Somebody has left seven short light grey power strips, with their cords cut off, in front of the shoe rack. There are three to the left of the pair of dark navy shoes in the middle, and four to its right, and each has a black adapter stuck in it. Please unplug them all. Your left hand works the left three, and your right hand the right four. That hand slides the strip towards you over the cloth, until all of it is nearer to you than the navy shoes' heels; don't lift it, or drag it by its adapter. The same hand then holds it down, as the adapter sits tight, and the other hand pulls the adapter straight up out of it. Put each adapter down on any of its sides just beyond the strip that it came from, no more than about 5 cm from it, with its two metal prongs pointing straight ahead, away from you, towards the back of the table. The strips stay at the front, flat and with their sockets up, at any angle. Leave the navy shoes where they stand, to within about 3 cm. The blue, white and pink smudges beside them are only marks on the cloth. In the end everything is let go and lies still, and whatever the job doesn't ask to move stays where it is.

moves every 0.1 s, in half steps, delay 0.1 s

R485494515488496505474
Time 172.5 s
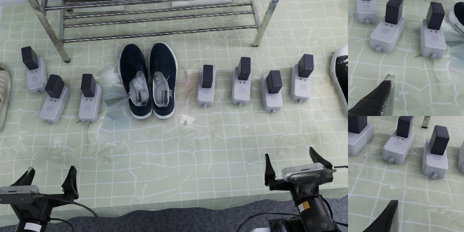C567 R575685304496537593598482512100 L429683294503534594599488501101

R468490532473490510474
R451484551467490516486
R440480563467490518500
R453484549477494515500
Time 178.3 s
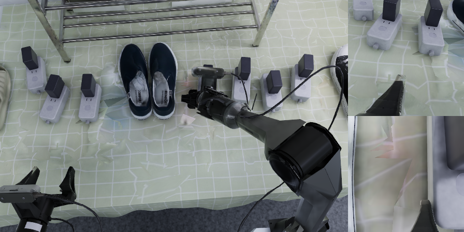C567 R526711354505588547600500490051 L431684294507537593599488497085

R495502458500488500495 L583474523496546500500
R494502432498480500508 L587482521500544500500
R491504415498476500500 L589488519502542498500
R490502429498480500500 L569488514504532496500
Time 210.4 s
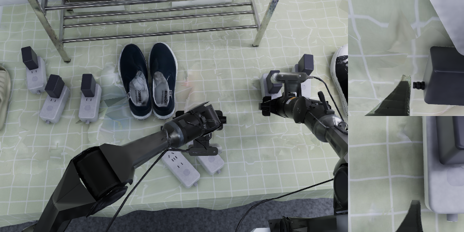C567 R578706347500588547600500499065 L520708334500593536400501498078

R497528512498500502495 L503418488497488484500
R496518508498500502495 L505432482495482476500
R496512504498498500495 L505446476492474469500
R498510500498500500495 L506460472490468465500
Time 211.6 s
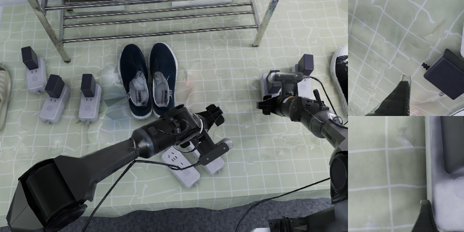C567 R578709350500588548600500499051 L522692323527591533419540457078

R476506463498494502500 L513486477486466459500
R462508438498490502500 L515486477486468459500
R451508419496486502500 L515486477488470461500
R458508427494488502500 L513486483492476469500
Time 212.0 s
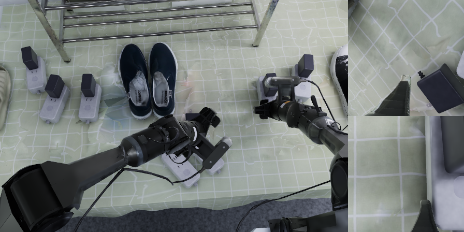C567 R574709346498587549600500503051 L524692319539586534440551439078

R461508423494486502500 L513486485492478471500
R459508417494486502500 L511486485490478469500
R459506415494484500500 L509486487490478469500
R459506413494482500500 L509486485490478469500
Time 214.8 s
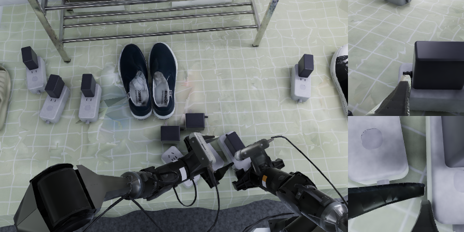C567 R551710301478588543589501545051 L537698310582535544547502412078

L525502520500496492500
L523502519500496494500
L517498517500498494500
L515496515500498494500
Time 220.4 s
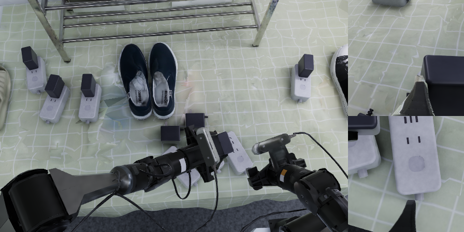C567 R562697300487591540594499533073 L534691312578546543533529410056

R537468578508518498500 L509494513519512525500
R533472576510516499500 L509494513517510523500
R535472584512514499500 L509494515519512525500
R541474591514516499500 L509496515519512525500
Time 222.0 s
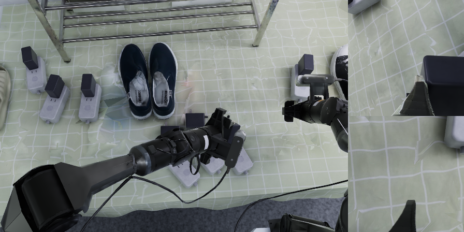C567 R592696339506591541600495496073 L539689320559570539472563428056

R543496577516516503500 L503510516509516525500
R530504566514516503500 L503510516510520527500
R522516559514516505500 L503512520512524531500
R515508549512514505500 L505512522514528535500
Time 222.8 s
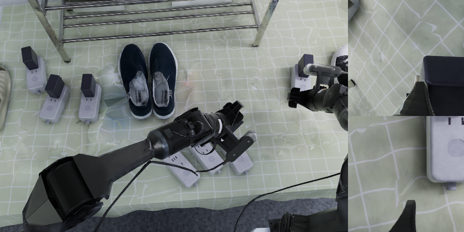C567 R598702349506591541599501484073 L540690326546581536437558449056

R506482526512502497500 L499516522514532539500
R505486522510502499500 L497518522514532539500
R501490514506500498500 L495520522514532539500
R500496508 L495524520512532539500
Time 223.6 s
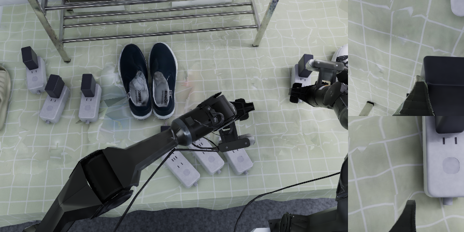C567 R599700352508588546598500482073 L540695334523590537405529490056

L498548500501512518500
L500542496499506510500
L504540496500504506500
L504540496500504506500
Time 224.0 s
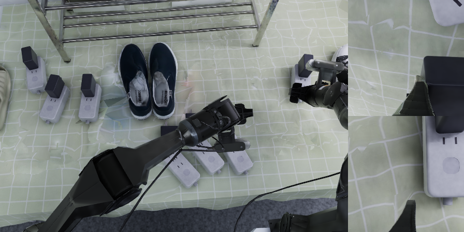C567 R599700352508588546598500482073 L539701335517591537402520498056

L504536494
L504532494
L504530494
L504530494
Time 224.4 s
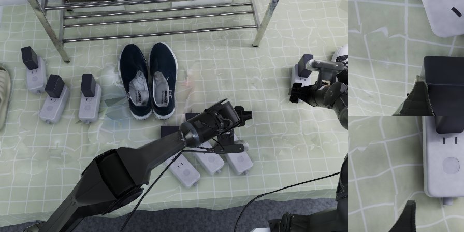C567 R599700352508588546598500482073 L539705335516591537402518499056

L504532494
L504532494
L504526494
L502520494
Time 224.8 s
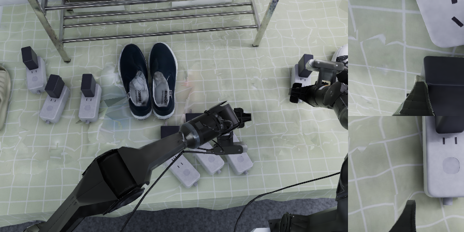C567 R599700352508588546598500482073 L539707335516591537402518500056

L502516494
L502514494
L502512494
L502512494
L502512494
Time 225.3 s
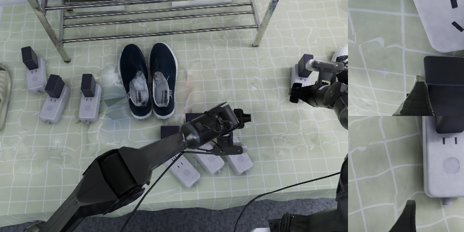C567 R599700352508588546598500482073 L540708335516591537402518499056

L502510496
L500506498
hold
hold
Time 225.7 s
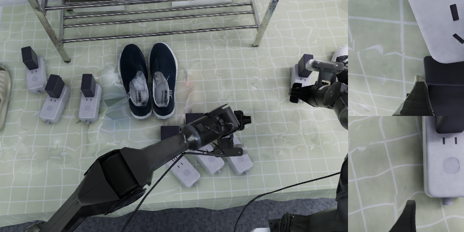C567 R599700352508588546598500482073 L540710334516592537401517499056

hold
hold
R501518510500500500495 L506492500500500500529
R505536520500500500495 L510486501500500500529
R505544524500500500495 L510470499500498498517
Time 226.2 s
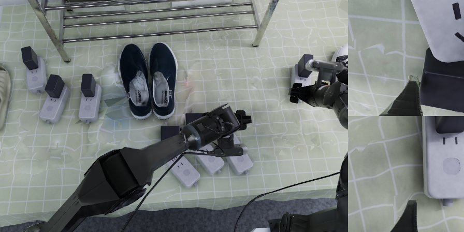C567 R600702353508589546598500482071 L541709335517591537402518499074

R502542526502500500495 L504458496
R501530522502500500495 L499440490496494496500
R501524520502498500495 L497422488495490490500
R501516514502498500495 L497426486495490488500
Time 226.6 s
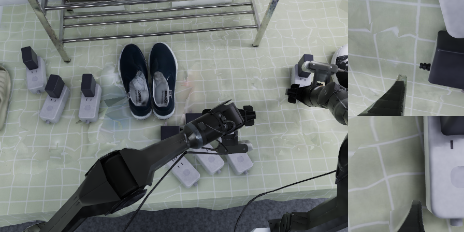C567 R600709356508589545598501481064 L542703335517591538402520498084

R500508508502498500495 L501432482489482479500
R500502504502500500495 L503442476486476473500
R500500502500500498495 L504458474482470469500
R500500502500500498495 L504470474480466467500
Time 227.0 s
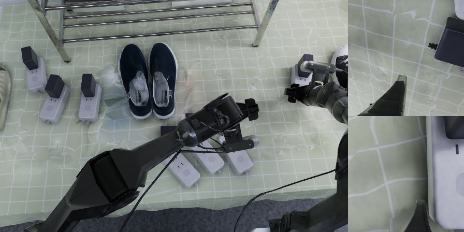C567 R600711357508588546598501482057 L542692332523590537405530487084

R500500502500500500495 L507478476480466465500
R498498502500500500495 L507482478480466465500
R498498500500500500495 L507484480480464465500
R498500500500500500495 L507486482480464465500
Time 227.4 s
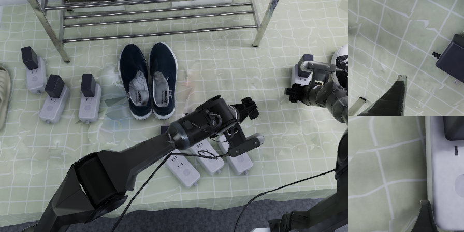C567 R601711358508588546598501482051 L543690328532589533416543467084

R498500500500498500495 L509486483480464463500
R498500500500498500495 L509486483480466463500
R489500481500494500508 L509486483480466463500
R482500463500490500500 L509486483480466463500
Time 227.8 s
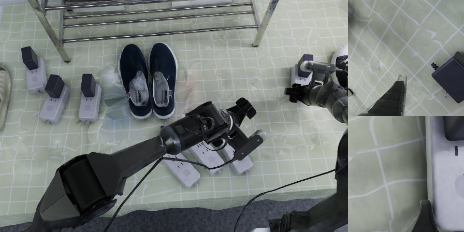C567 R600711358508588546598500482051 L544689325542585532433553448084

R470502438500484500500 L509488483480466465500
R463502424498482500500 L509488481482468465500
R472502438498486500500 L509488485486476473500
R472502436500484500500 L509488485485480475500
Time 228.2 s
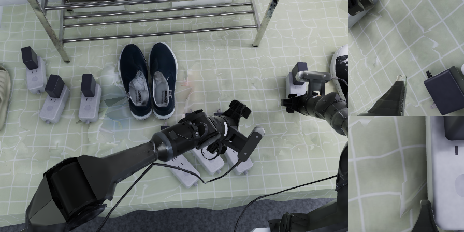C567 R596711349504588547600500491051 L545689322550580533453557432084

R466502428500482500500 L509486485486480473500
R466502426500480500500 L507488486485478475500
R467502424500480502500 L507488484486478473500
R465502420498478502500 L507488484486478473500
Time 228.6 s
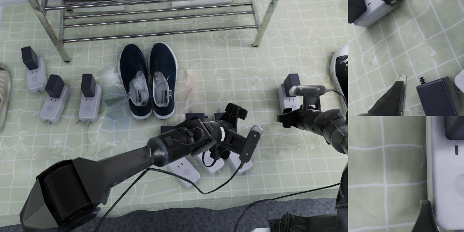C567 R591710340501588547600500500050 L545689320554577534466557425084

R465502422498478504500 L507488486486480473500
R461502419498476504500 L507486486486480473500
R461502416498476504500 L507486488484478471500
R463502422498478504500 L507486488486480473500
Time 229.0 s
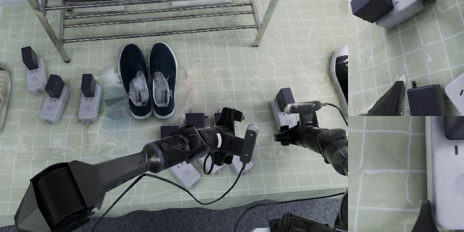C567 R586710327495588547599499513051 L546689318560572535484554417084

R463502420498476504500 L507488488484480471500
R461502418500472504500 L505488488482478471500
R463502424500474504500 L505488490484480473500
R460502427500474502500 L507486488482478469500
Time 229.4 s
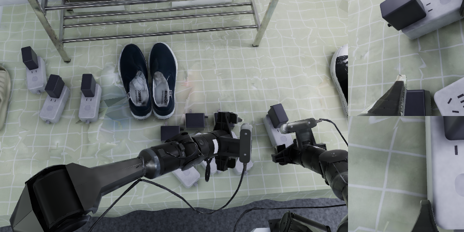C567 R581710314489588546597499525051 L546689316565566537501548412084

R460502427498474502500 L507486488480478465500
R464502436498476504500 L507488488478478463500
R467502444498480504500 L507490490476478461500
R474502462498486504500 L510492493474478458500
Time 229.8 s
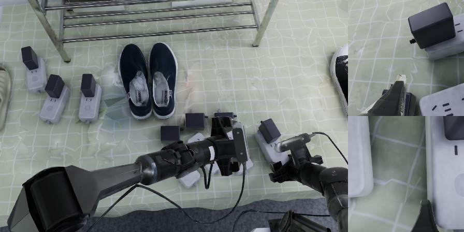C567 R577710304484588544593499537051 L546690314571559538519536409084

R483502477498492504500 L512492493474478458500
R489502487 L522500497474480458500
R490502491 L528512504472480460500
R490502491 L541528516476484466500
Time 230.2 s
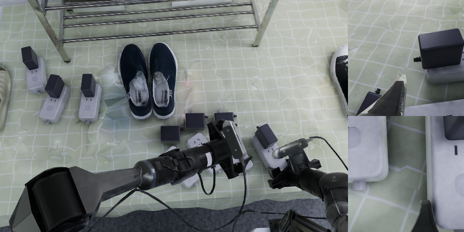C567 R575710301482588543592499540051 L548689313578549540534520408084

R490502491 L549536523480488473500
R492502494 L541524520487492481500
R494502494 L539514520493494486500
R496502496 L537510520499496490500
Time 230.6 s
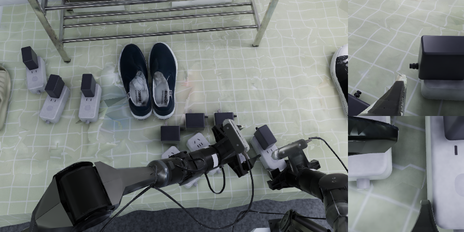C567 R575710301481588543591500541051 L555696315581542541544502410084

R496500498 L529506518500498494500
L525508516
L525508514
L523510513
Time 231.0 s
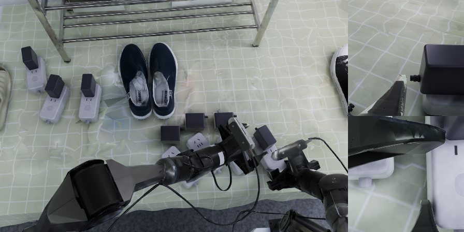C567 R574710301480588543591500541051 L560698318582540541544501410084

L517510511498498498500
L513508509
L513508509
L515508509
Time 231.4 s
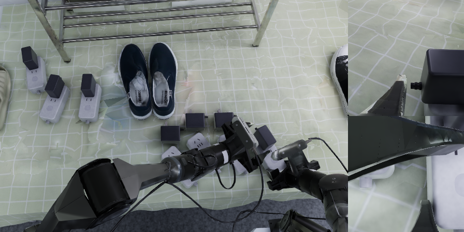C567 R574710300480588543591500541051 L562700319582539541545501411084

L515510509
L512508507
L508506504
L504502504
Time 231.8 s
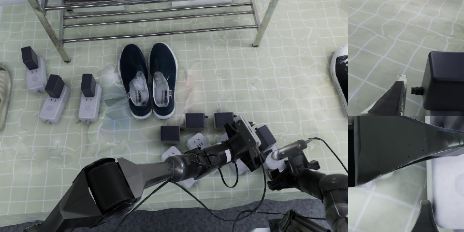C567 R574710300480588543591501541051 L564701320582539541545501411084

L504500502
hold
hold
hold
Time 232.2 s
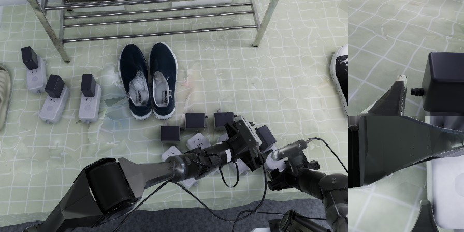C567 R574710300480588543591501541051 L564701320582539541545501411084

hold
hold
hold
hold
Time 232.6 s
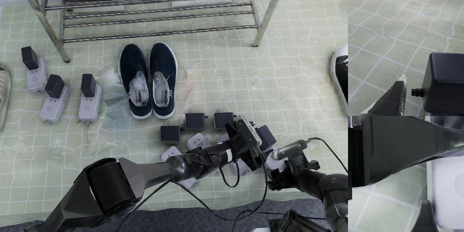C567 R574710300480588543591501541051 L565701320582539542545500411084

R502500500500500500490 L502500498502500498460
L504500496502500498460
R500502500 L504500496502500498460
L502498502500500500460
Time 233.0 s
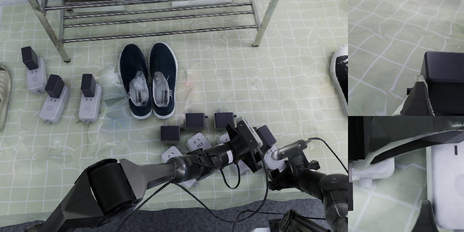C567 R574710300480588543591500541050 L565702319582540541545500411056

L502494502500500498460
L500488502500500498460
L500480502
L502476502
L500474504
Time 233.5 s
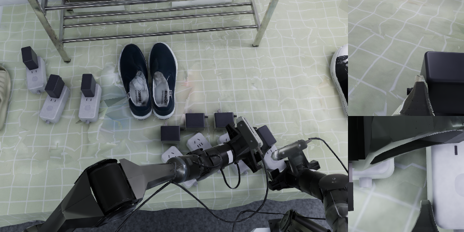C567 R574710300480588543591500541050 L565702319582540541545500411056

L500468502
L502462502
L502458502
L502458504
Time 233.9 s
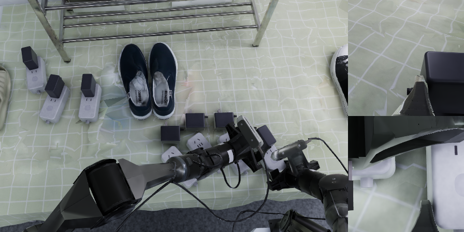C567 R574710300480588543591501541050 L565701319581542541545500411056

L502460502504500494490
L504460502506500494490
R504502500 L504460502506500494490
R504502500 L504460502504500494490
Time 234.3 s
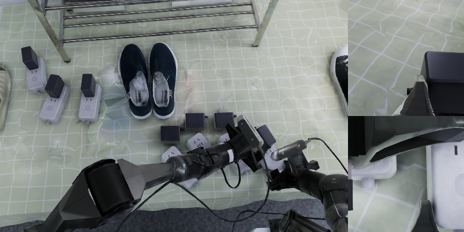C567 R574710300480588543591501542050 L565701319581543541546499411056

L504460504504502492490
L506462502504502492490
L506464502504500492490
R504500500 L506468502504500492490
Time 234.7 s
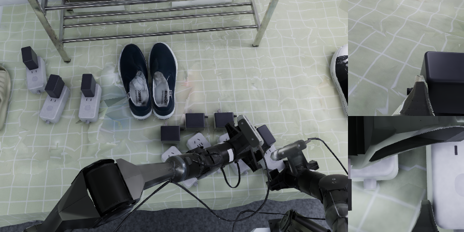C567 R573710300479588543591501541050 L564699319581542541545500411056

L504486502
L498518500
L496532500498500508490
L496532498498500508490
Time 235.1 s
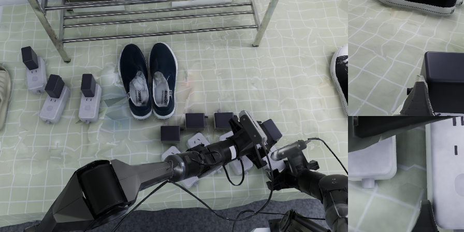C567 R574710301480588543591501541050 L566692320583536542545500411056

L496528498498500506490
L496522500
L496514500
L496508500
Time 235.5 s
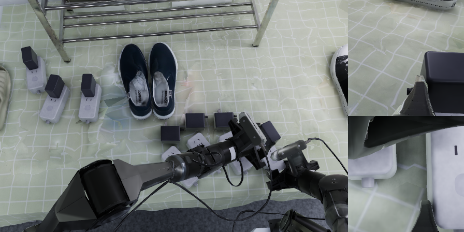C567 R574710300480588543591500542050 L566695320583538542545500411056

L498504500
hold
hold
hold
R500498500500500500525 L482490493500500500505
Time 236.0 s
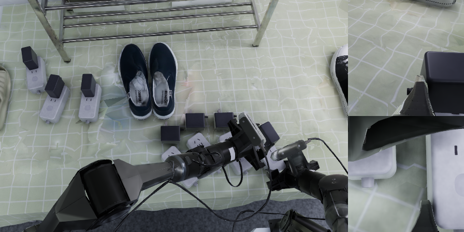C567 R574710300480588543591500542050 L565696320582539542545500411056

R500496500500500500524 L467480486
R505476490500500502515 L455472487509504511500
R507456480 L452458493521510517500
R515434481502500504500 L466462502529514522500
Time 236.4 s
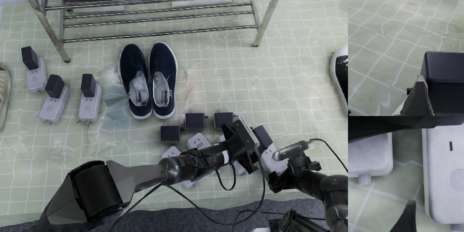C567 R575709300481588543592500540073 L560696317581543541544503410056

R521424483502500504500 L480472507529516524500
R521430489 L490482507525514522500
R529442510506502504500 L496486508523512521500
R542450527510504505500 L501480510523512519500
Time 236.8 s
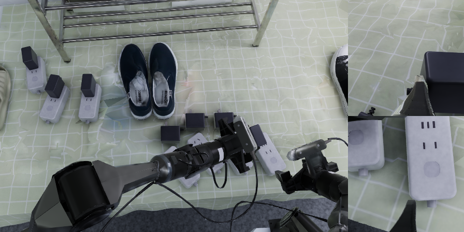C567 R580698297483588545593500537073 L556694317578549540535520408056

R554452541514506505500 L503476512523514519500
R536464536514502505500 L503474510517510511500
R538468540514502507500 L503476512517510511500
R543470547515504509500 L505476512519512513500
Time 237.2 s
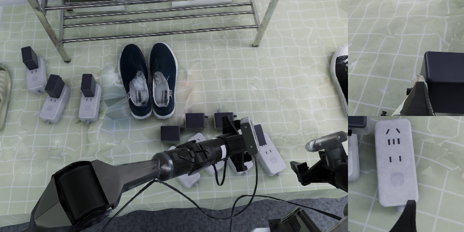C567 R589692302484585550594498533073 L556693318575553539526531409056

R555468557517506509500 L507478514523512517500
R539474544516504507500 L505480512517510513500
R545476547516506505500 L505486514519512517500
R555476551518506505500 L505490516521514521500
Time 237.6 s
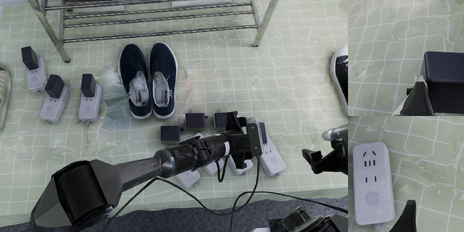C567 R596688309482581555595500531073 L557691319573556539516542411056

R551478547518506503500 L505490516521514519500
R549480545516506503500 L507492516525518524500
R548480543516506503500 L507494518524520528500
R532484532512504503500 L509494521526522530500
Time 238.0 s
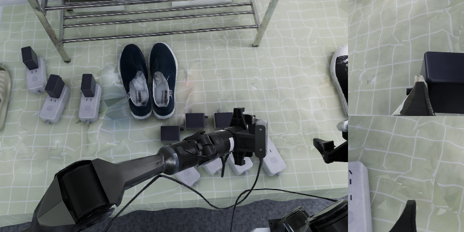C567 R603686315482577561596501527073 L558691321570560539502553415056

R519488521508502502500 L507494522528524532500
R507492510506502500500 L507496522528524532500
R506494508 L505496522528524532500
R504494508 L505496522528526534500
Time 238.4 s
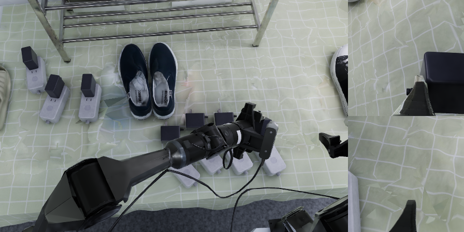C567 R606685318482576563597501526073 L560690324564566539480563425056

R504494506 L503496524530526534500
R502496506 L503496524530528534500
R502498504 L501496524530528534500
L501496524528528534500
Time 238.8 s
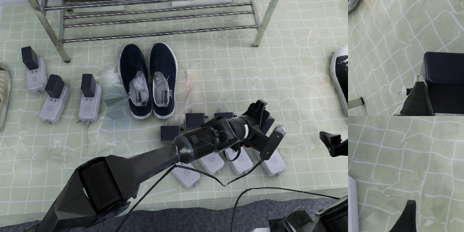C567 R607685319483574564597500526073 L561690326558572539457567440056

L501496524528528534500
L499498524528528534500
L499498522530528534500
L497502522530528534500
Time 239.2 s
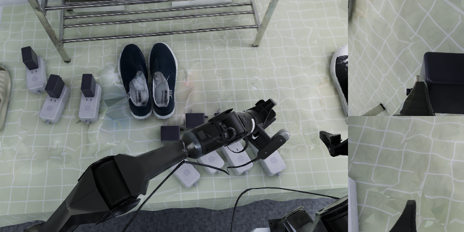C567 R607685319483574565597501526073 L562691329551576540437565458056

L499504520528528534500
L499508516528528534500
L499512514528528534500
L499528514526528534500
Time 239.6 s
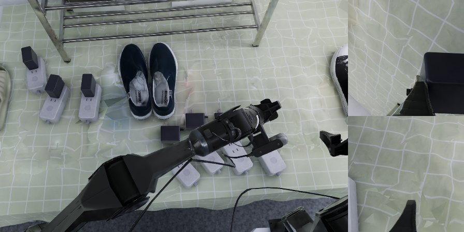C567 R607685319483574565597500526073 L562692333544578544420557479056

L501542512524528534500
L499532510517518525500
L498532504511510517500
L500526502505504510500
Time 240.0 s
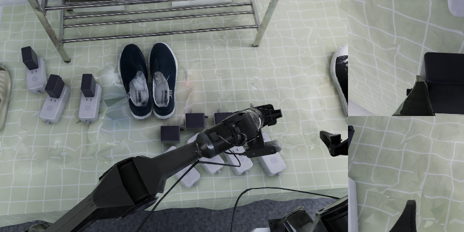C567 R607685319483574565597500526073 L562699334539580546411546495056

L502524502504504506500
L502524502504504504500
L500516502
L502512502
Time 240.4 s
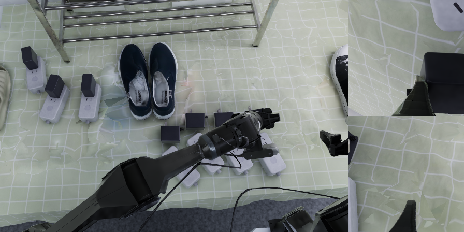C567 R607685319483574565597500526073 L562704334536582545409541498056

L502510502
L504508504
L504510504
L502508504
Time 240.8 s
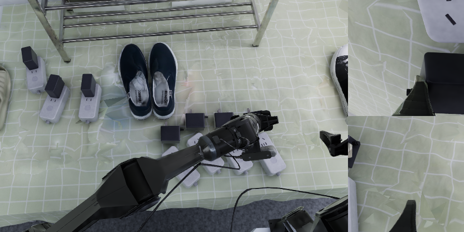C567 R607685319483574565597500526073 L561707334536582546409541499056

L502506502
L502502504
L502498504
L502496504
